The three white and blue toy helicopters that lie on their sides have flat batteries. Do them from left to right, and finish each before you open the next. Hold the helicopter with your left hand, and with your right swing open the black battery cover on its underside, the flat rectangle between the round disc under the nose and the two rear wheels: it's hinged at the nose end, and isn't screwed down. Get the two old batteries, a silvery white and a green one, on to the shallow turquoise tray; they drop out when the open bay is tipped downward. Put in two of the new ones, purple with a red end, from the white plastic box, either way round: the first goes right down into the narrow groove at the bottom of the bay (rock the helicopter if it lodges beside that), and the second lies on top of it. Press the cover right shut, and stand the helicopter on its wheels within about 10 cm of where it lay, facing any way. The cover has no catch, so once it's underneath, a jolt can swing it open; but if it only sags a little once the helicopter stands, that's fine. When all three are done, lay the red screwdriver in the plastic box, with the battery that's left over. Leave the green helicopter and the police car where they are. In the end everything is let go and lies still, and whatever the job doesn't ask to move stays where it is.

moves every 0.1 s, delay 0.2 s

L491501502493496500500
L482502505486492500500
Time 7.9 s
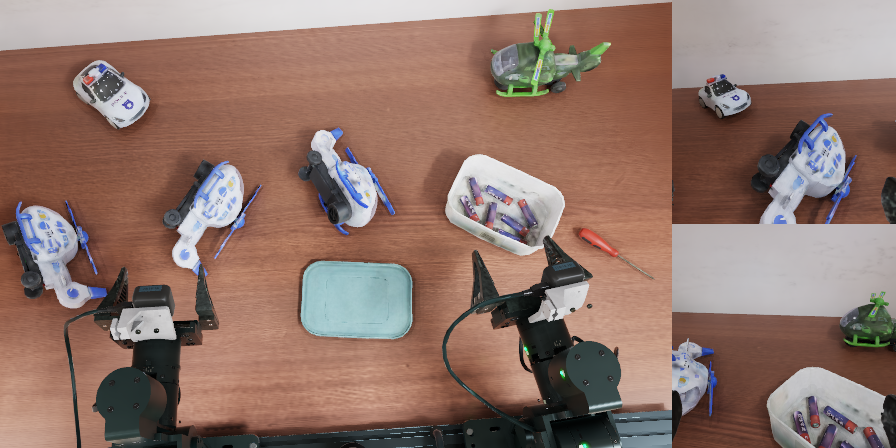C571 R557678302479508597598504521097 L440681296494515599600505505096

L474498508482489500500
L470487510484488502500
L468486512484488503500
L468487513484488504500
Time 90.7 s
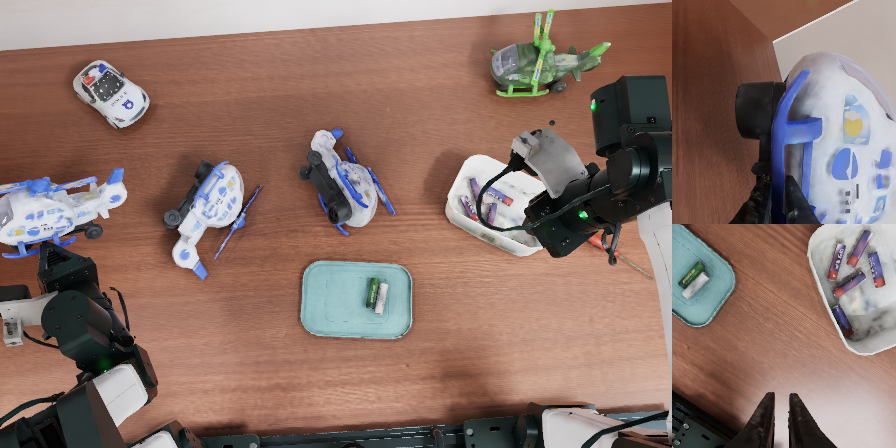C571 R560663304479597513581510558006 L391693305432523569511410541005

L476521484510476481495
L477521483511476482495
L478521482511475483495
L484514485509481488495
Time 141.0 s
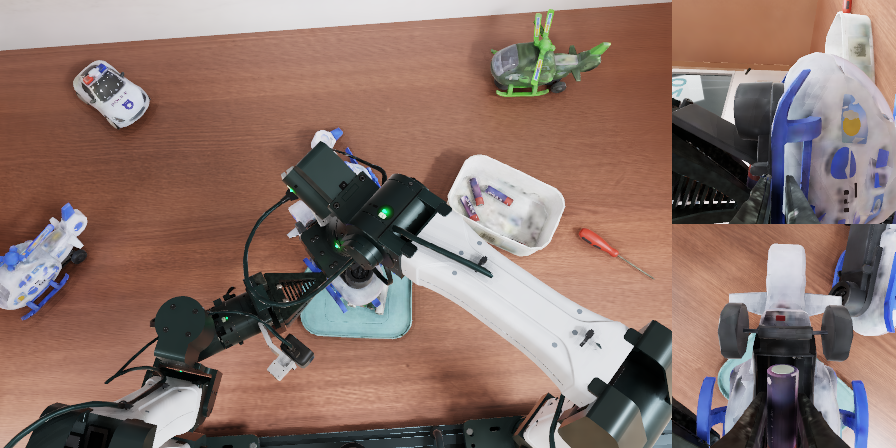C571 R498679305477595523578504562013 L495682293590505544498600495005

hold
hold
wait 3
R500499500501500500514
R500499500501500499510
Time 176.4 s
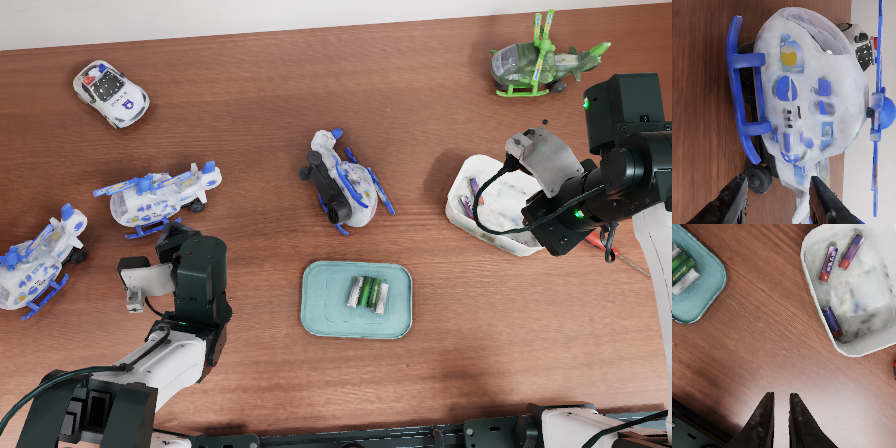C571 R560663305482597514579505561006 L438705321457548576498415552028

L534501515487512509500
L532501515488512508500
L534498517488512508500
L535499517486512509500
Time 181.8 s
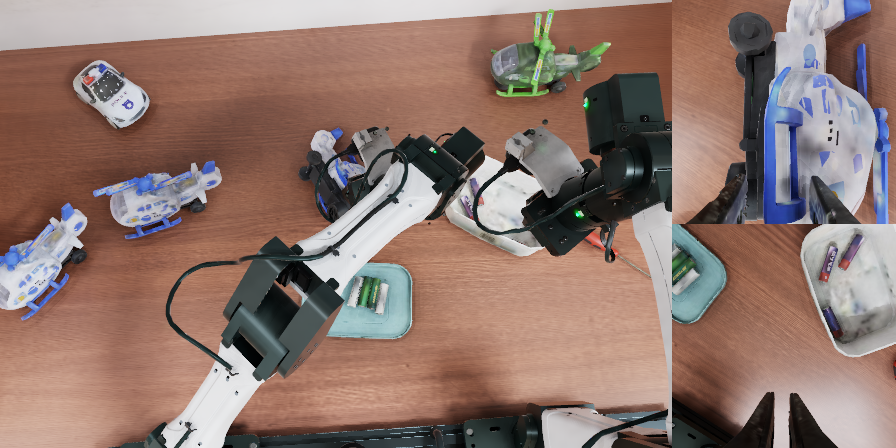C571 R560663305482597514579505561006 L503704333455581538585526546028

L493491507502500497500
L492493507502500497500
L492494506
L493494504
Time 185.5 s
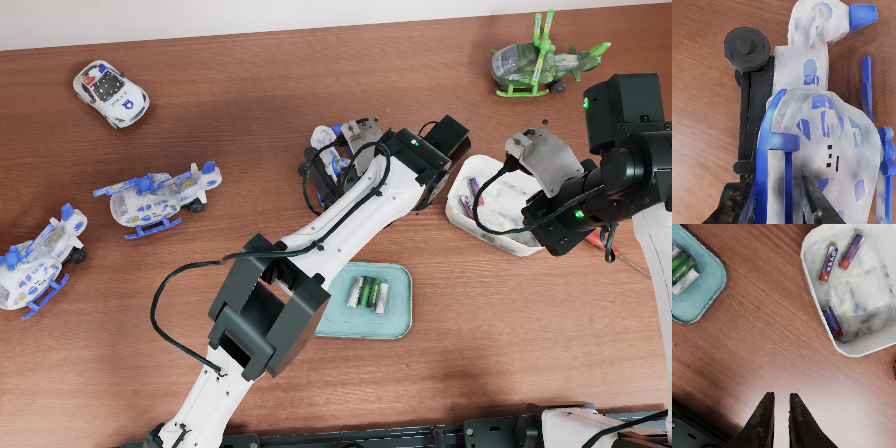C571 R560663305482597514579505561006 L501700336459582540587522544019

L497483497506523510490
L496490493505525513490
L496493491505526515490
L495493491505526516490
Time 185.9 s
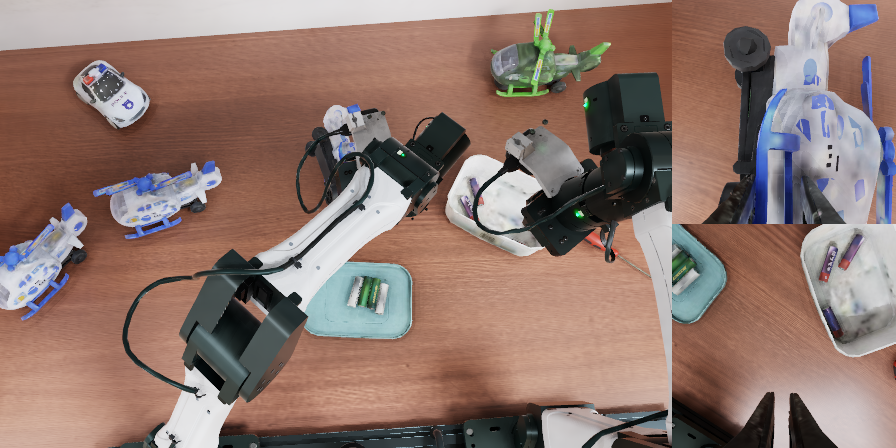C571 R560663305482597514579505561006 L503694338469577556594518528019

L495493491506526516490
L495493491507526516490
L496494491507526515490
L496496490506526516490
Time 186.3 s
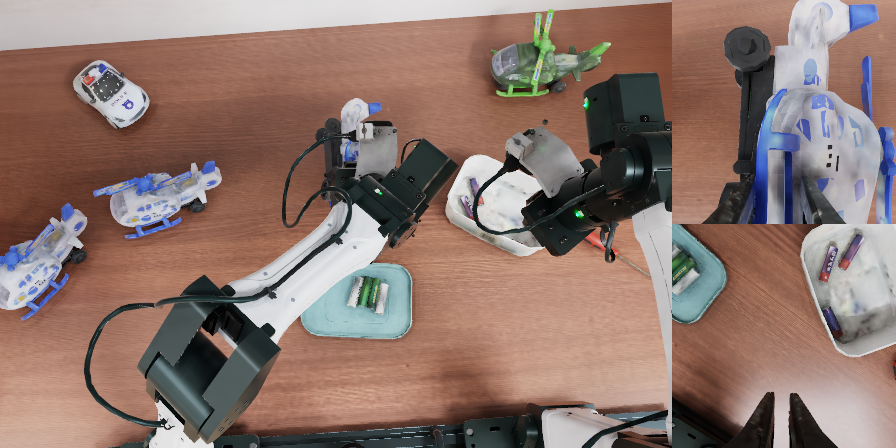C571 R560663305482597514579505561006 L503691337480569570597523505019

L498497489506526515490
L499499489506526515490
L500500489506527514490
L501502490506527514490
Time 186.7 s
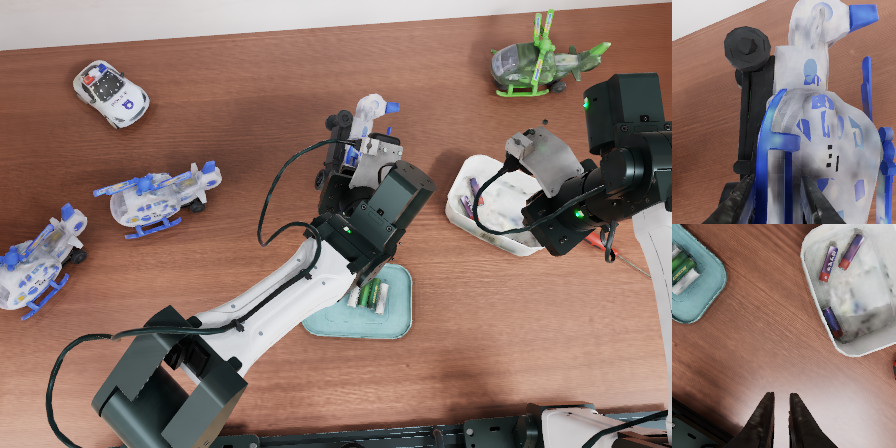C571 R560663305482597514579505561006 L503687336493558581593533484019

L502503489506527513490
L500504490507527513490
L501504490507527512490
L502504489507527512490
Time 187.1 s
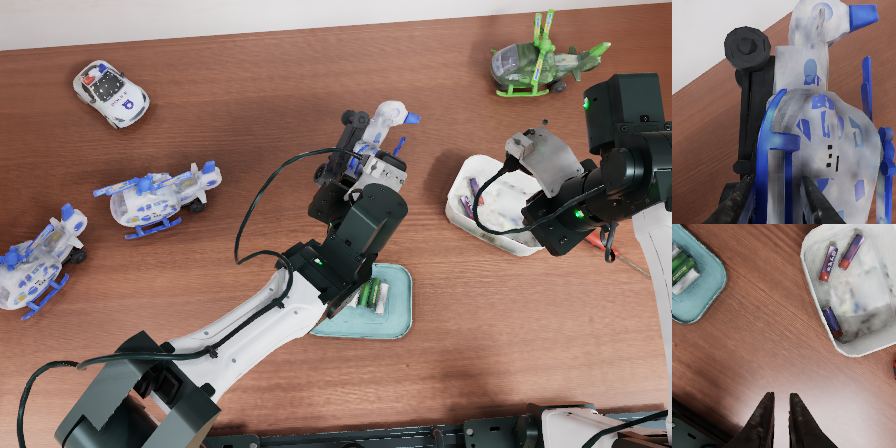C571 R560663305482597514579505561006 L503685333511548587582545464019

L505504488508528511490
L506504487509529510490
L507504486509529510490
L508505485509529510490
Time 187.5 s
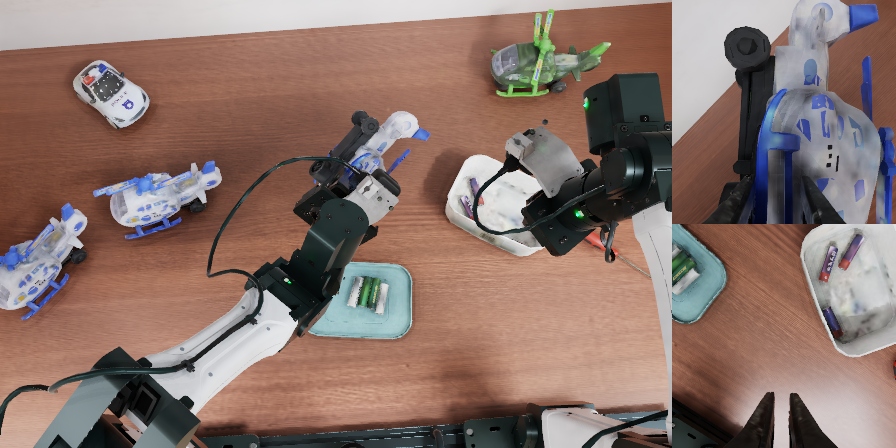C571 R560663305482597514579505561006 L502684332527541587567557453019

L509504484510530509490
L510503483510531508490
L510502481510531507490
L511501479511531506490
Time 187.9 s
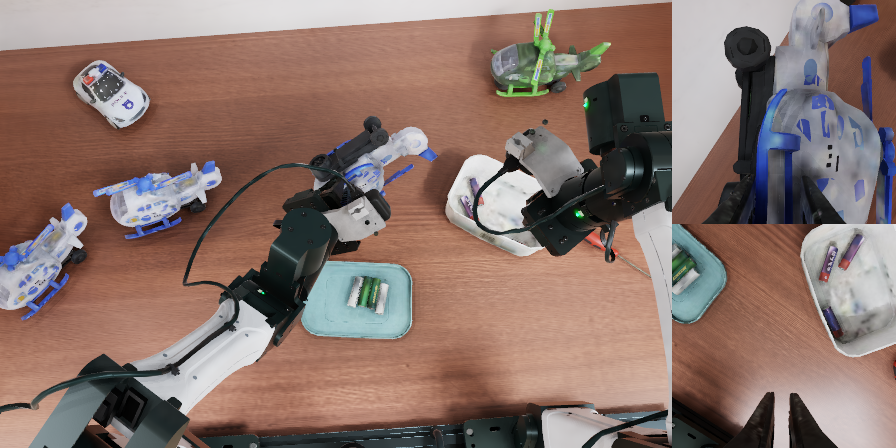C571 R560663305482597514579505561006 L502684330542535584552566446019

L512500478512532506490
L511501477512532506490
L511502476512532506490
L511503474513532506490
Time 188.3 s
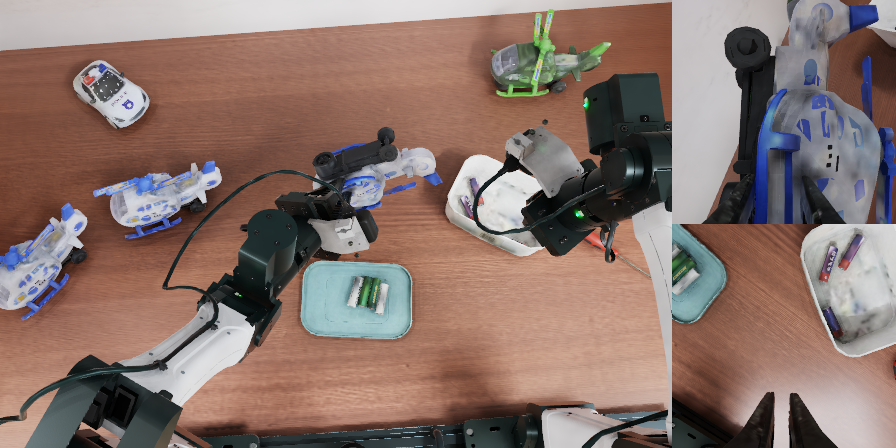C571 R560663305482597514579505561006 L502684327561529574531577444019

L511505473513533506490
L511508472512532506490
L510512471512532506490
L510514470512532506490
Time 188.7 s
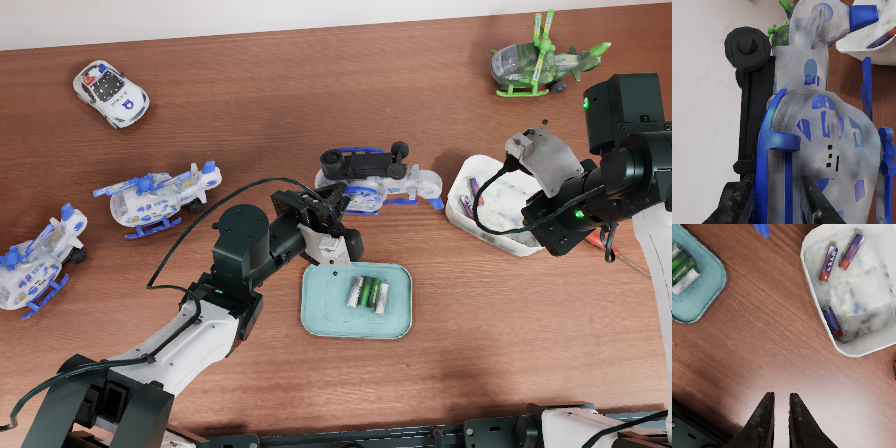C571 R560663305482597514579505561006 L502681324574524563515585450019

L509514470512532505490
L509513469513532504490
L508512470514532503490
L508509471515532502490
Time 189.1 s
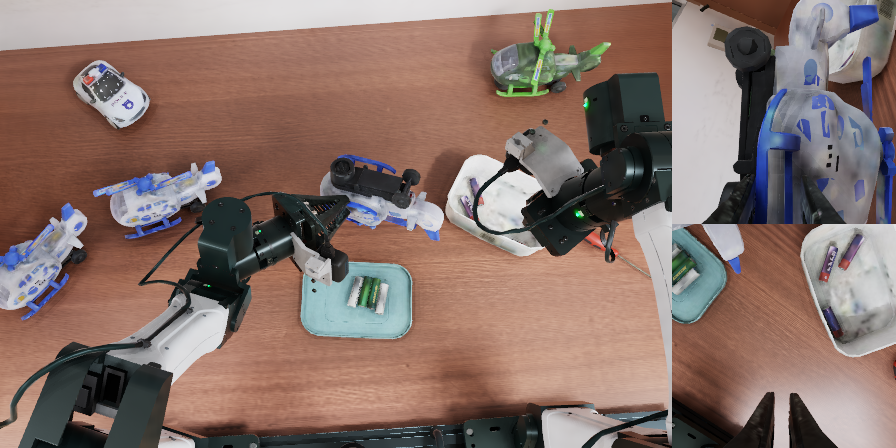C571 R560663305482597514579505561006 L503684318586522546498591460019

L507506472516532500490
R485502499500500501539 L506502474516530498490
R470505498501499501539 L505502475515528497490
R464506497501499501519 L504502476512525496490
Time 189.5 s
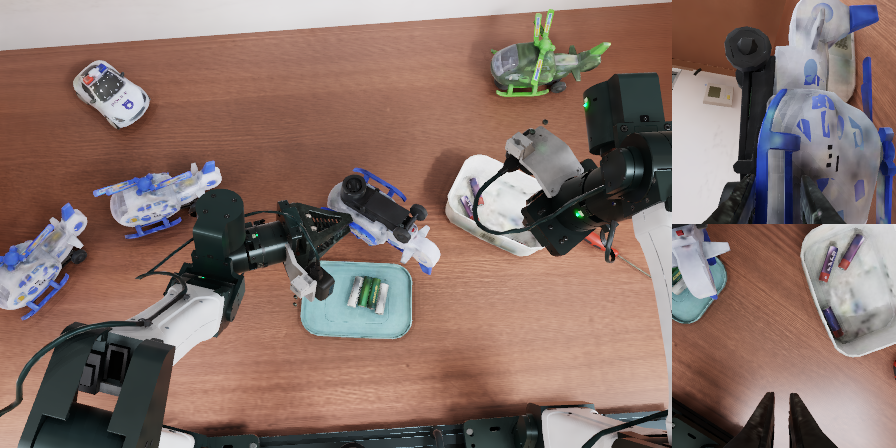C571 R559663305482597514579505562026 L504686313594521528486596475019

R463508496 L503500481508519495490
R463508495502503500500 L502499485505514495490
R465508495502504500500 L502500488501510496490
R466509494501504500500 L501501491500508496490
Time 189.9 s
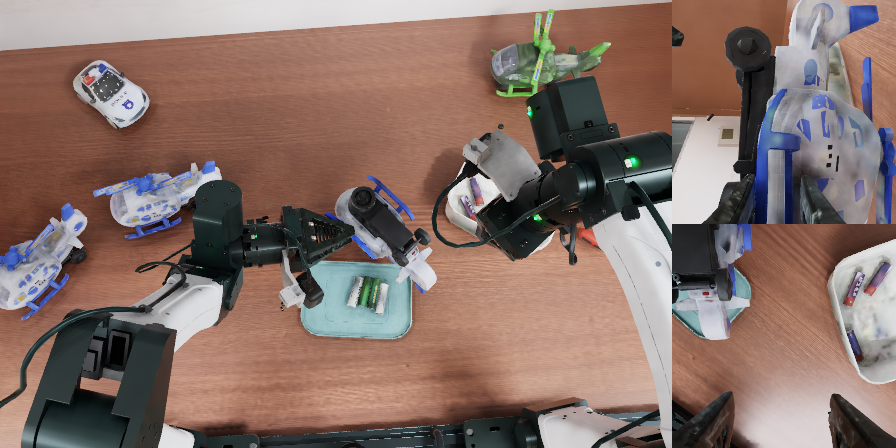C571 R543665305480597515574505567045 L504686309597518516484598488019

R465508494502505500500 L501501492499507497490
R467509495502504500500 L501502492497507497490
R472513495501505499500 L501502492497506497490
R478515497500505498500 L501501493498505498490
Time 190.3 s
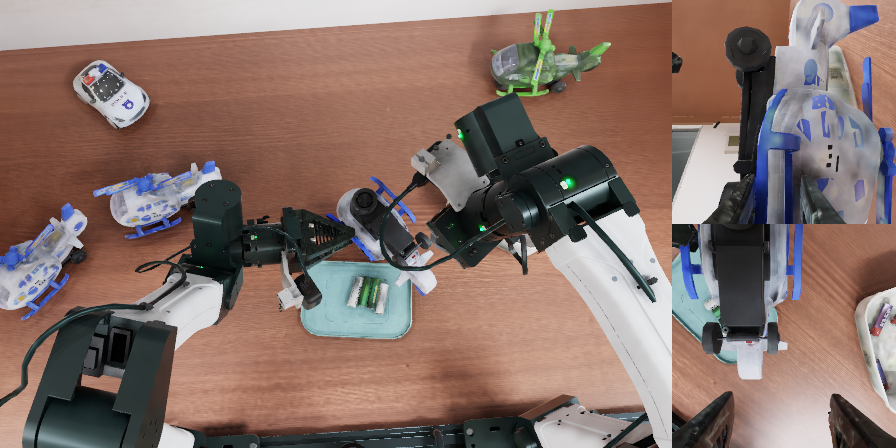C571 R530667303478596518573504568045 L505686308598516513485598490019

R482517498499505498500 L501499495499504498490
R486515499499504498500 L500499497
R491515499500503498500
R494516499500503498500
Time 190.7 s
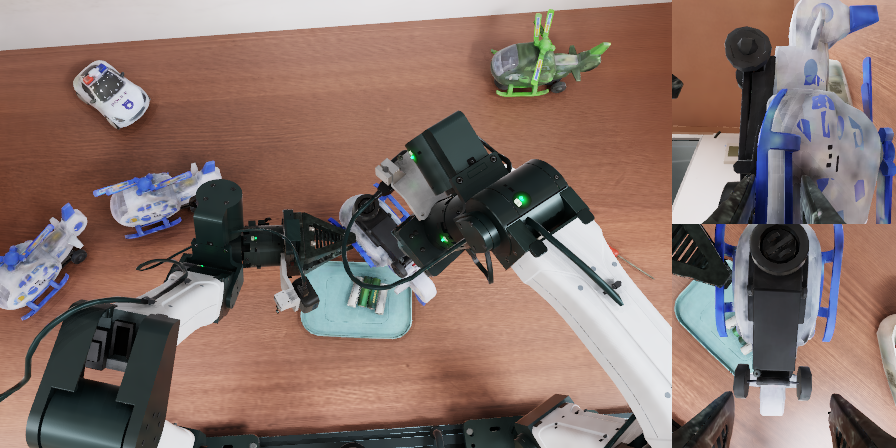C571 R524669302478596519574504567045 L505686307599515509486598489019

R497516499500503498500
R498515499
R498514499
R497514499
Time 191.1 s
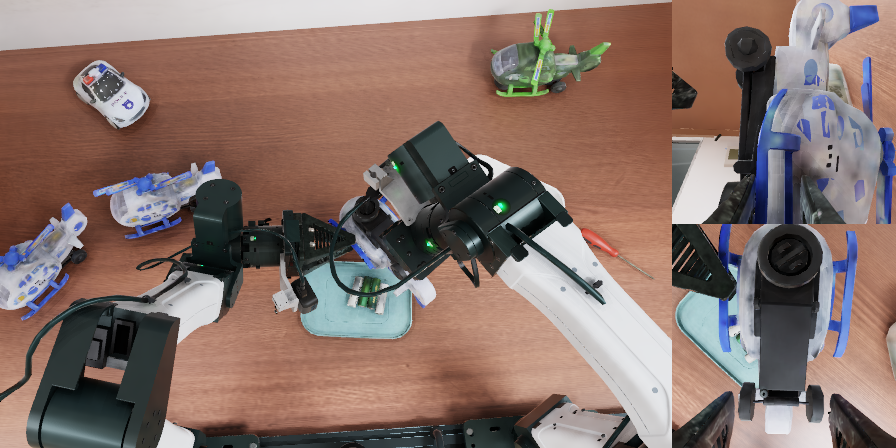C571 R522673302479596520575503566045 L505687307599514508487598489019

R498513499
R499511499
R500509500
R500507500
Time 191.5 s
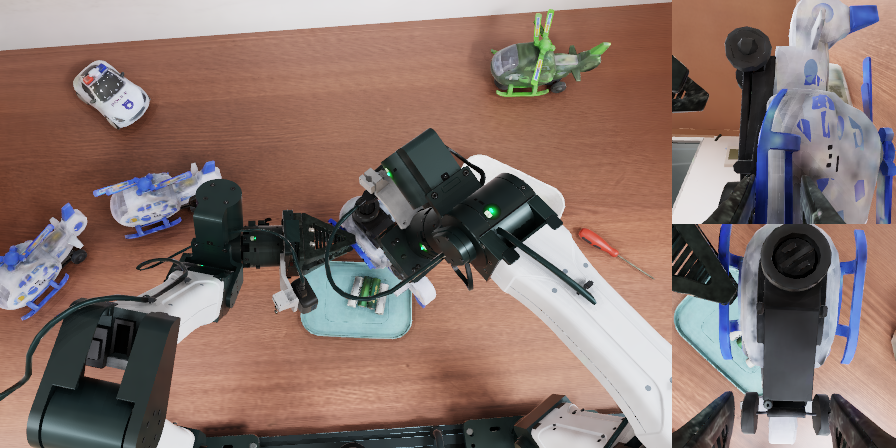C571 R521674302479596520576503565045 L505686307599514508487598489019

R501507500
R501507500
R501507500
R501505499
R500503500
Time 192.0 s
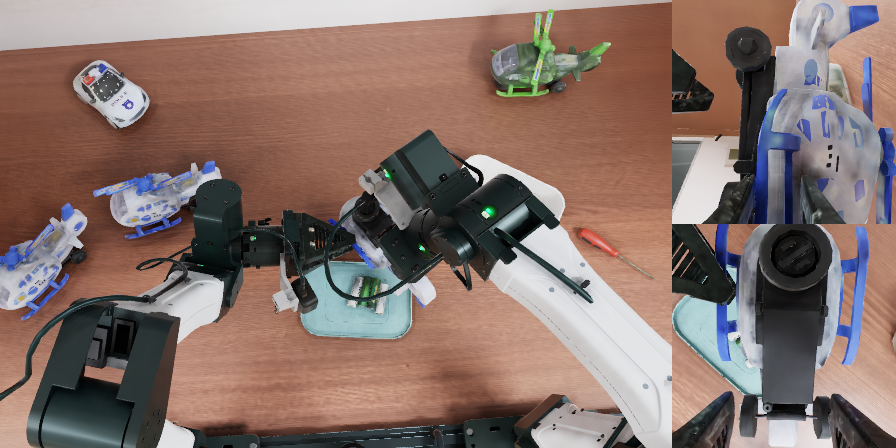C571 R521676302480596520576503565045 L505686307599514508487598489019

hold
hold
hold
hold
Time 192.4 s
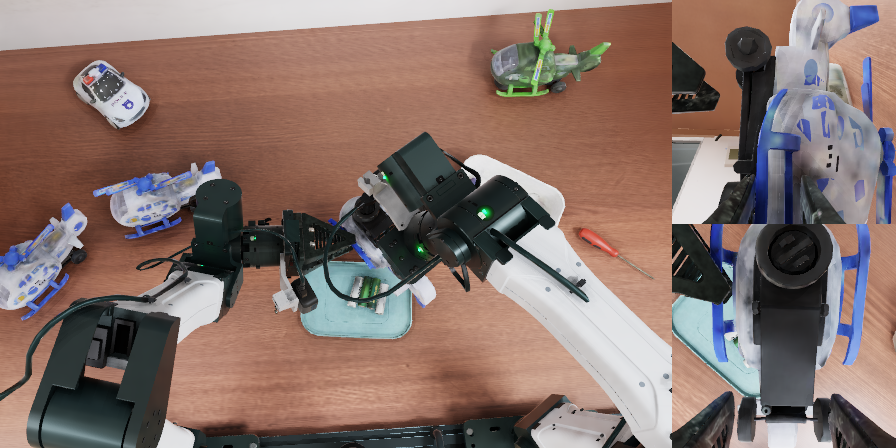C571 R521676302481596520576502564045 L505687307599514508487598489019

hold
R507491498
R514482495
R527477495 L499502507495496503490
R535471500503499503500 L498504514490493505490
R528471503505498505500 L498503514491493505490
R528474501505496505500 L497502515491493505490
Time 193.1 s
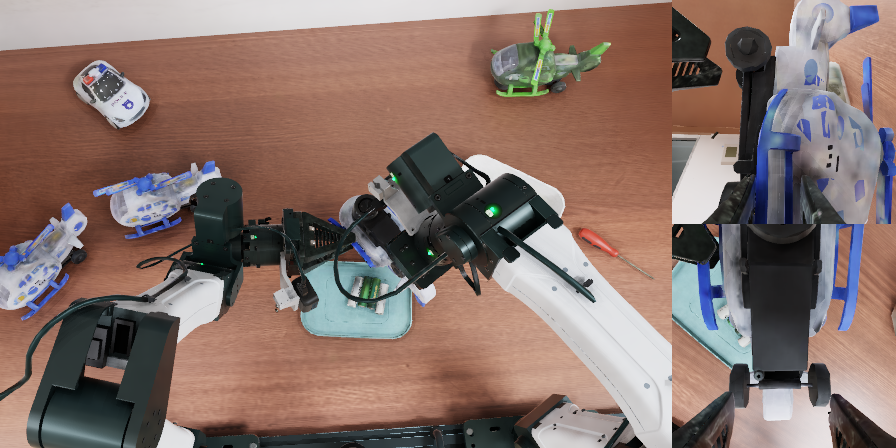C571 R529675300485598516578502562045 L505688308598517510484597483019

R531477499504495505500 L497503515489492505490
R529478498503495504500 L497502514490493505490
R530479497503495504500 L497502515489493505490
R532480497503494504500 L497503515487492506490
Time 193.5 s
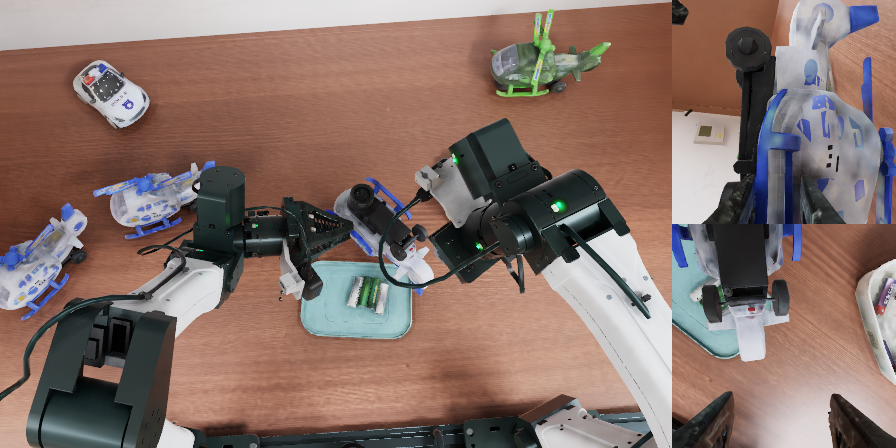C571 R540671300484597518579501561045 L504689313596525515480594472019

R529480498504495504500 L497502513489493505490
R515481499505494504500 L496504515487492506490
R502483500505494504500 L495505517485491507490
R498484500505495504500 L494506519484490508490
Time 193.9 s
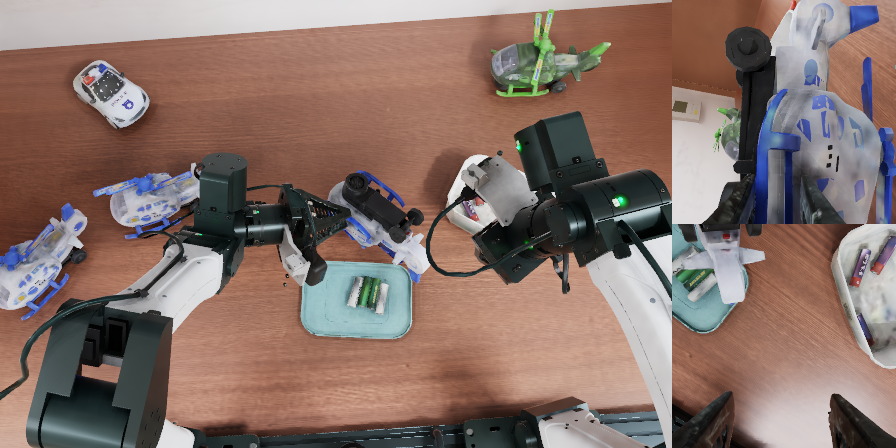C571 R551669299484597516579502562045 L503691318592534519476588459019

R498485500504497504500 L494505520484489509490
R498485500504498504500 L493505520483489509490
R498485500504498504500 L493504519483489509490
R498488500504498504500 L493504519483489509490
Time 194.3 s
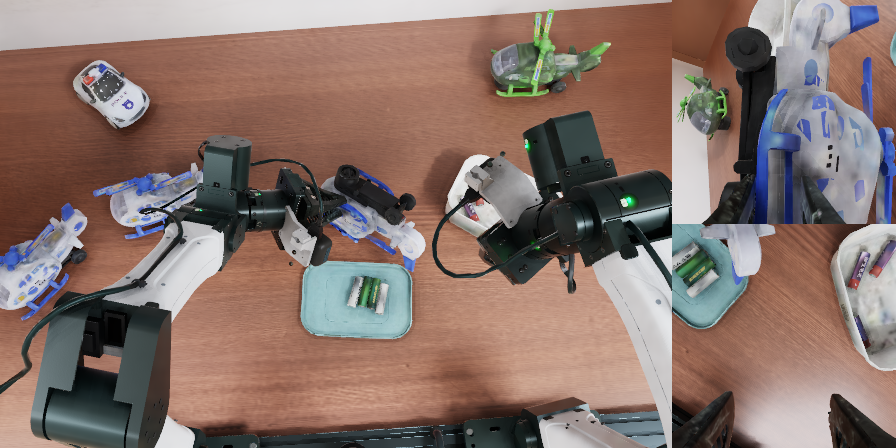C571 R551668300483597516577502564045 L501693324586547521473576441019

R498493499502499503500 L493504518483489509490
R499497499 L492504517484489509490
L492504516484489509490
L492503515483489509490
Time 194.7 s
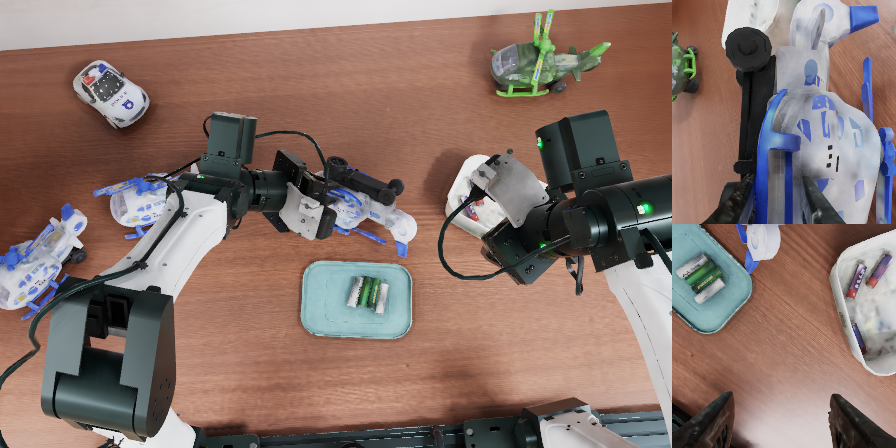C571 R550665299480596519576503565045 L498695330577560520472560425019

L492503515483488509490
L493502515484488509490
L493502514484488509490
L494507511486490507490
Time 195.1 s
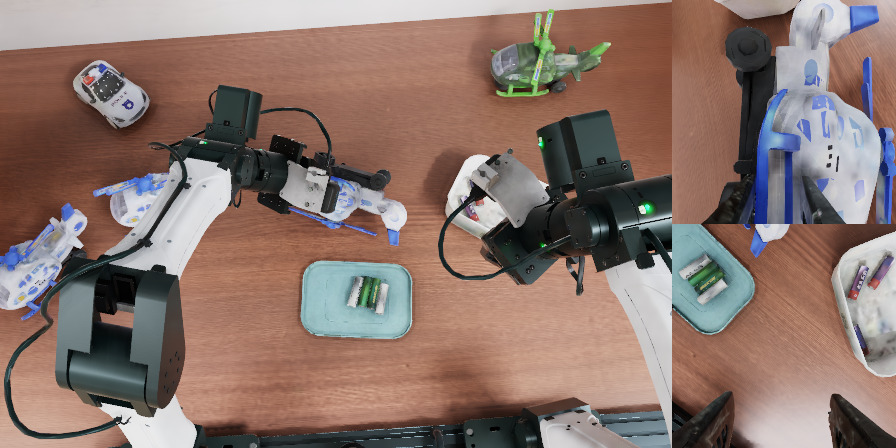C571 R550665299479596519576503565045 L494696336566573516476541412019

L496512507489491506490
L498511501492494503490
L500510497493496502490
L502508496496499500490
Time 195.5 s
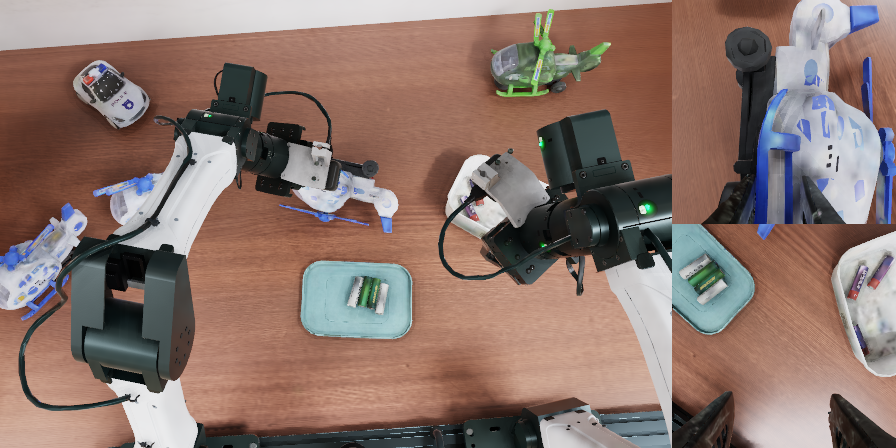C571 R550665299479596519576503565045 L492700340560579515481531407019

L503508496497500499490
L504509496497500499490
L504508495497500499490
L504510494497500499490
